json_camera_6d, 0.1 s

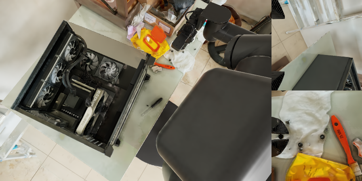R 256 -256 931, 0 21 98, -80 -58 12, 10. L -352 484 546, -37 -59 71, 89 -45 9, 105. Camera 897, 0 -20 -98
{"right": {"position": [0.256, -0.256, 0.931], "rotation": [-0.594, 0.787, -0.167, -0.805, -0.581, 0.122], "gripper": 0.010}, "left": {"position": [-0.352, 0.484, 0.546], "rotation": [-0.270, -0.666, -0.695, 0.887, -0.453, 0.090], "gripper": 0.105}}

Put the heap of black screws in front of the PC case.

{"right": {"position": [0.256, -0.260, 0.920], "rotation": [-0.598, 0.785, -0.163, -0.801, -0.586, 0.118], "gripper": 0.000}, "left": {"position": [-0.352, 0.484, 0.546], "rotation": [-0.270, -0.666, -0.695, 0.887, -0.453, 0.090], "gripper": 0.105}}
